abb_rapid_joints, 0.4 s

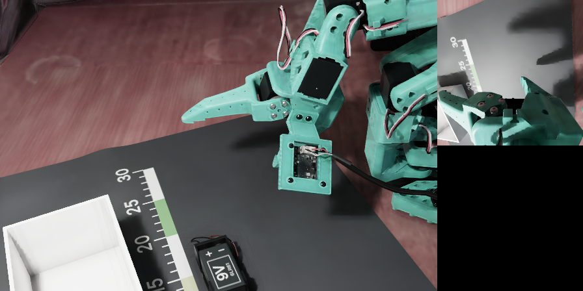R joints -3 -56 66 59 9, 146 7 48, 34 0 -94, -93 -17 -34, 91. Camera 133 395 370, 10 -78 -62, -99 -8 -7
MoveAbsJ [-2.8,-56.4,66.3,59.0,9.4], vmax, fine, tool0;
g_MoveTo 91.4;

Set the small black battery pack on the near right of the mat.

MoveAbsJ [-20.7,-7.6,20.8,72.2,-3.1], vmax, fine, tool0;
g_MoveTo 50.3;
